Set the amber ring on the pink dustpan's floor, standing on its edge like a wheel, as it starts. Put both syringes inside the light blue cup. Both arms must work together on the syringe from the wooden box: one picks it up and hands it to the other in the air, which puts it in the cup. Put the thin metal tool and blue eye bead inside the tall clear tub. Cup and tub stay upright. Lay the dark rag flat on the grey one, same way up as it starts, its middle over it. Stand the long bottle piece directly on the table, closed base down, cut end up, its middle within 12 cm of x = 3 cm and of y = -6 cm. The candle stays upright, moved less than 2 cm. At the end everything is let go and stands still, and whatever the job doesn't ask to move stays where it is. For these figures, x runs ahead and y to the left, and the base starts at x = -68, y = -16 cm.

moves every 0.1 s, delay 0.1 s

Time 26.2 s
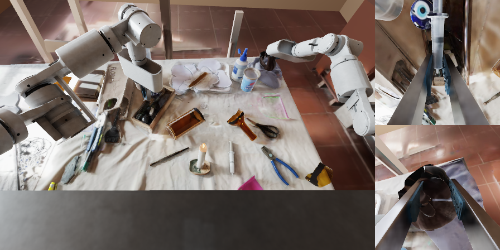C557 R602637436495569572597519488033e612587310 L459635373493600504583508444012e421568320 E500558

R510510499499500486490
R511506499498500485490
R512505499498499485490
R511505499499499485490
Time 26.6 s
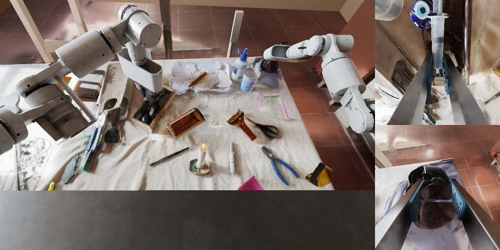C557 R607640436510570571599497489033e609585311 L459635373493600504583508444012e421568320 E500558

R510504499499500487490
R508503499499500489490
R505501500499500494519
R501500500500500499519
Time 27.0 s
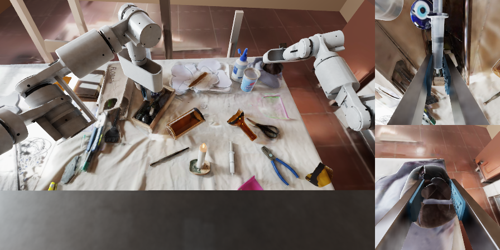C557 R610641436520569570598483488034e606583312 L459635373493600504583508444012e421568320 E500558

R500500500500500500515
hold
hold
hold
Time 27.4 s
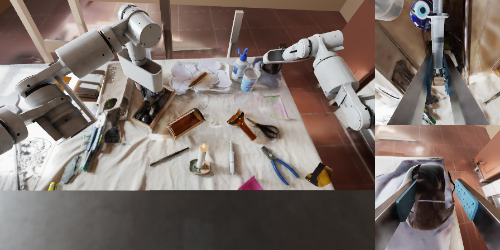C557 R611641436521569569598482488051e606583312 L459635373493600504583508444012e421568320 E500558

hold
hold
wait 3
R500486500
R500473500
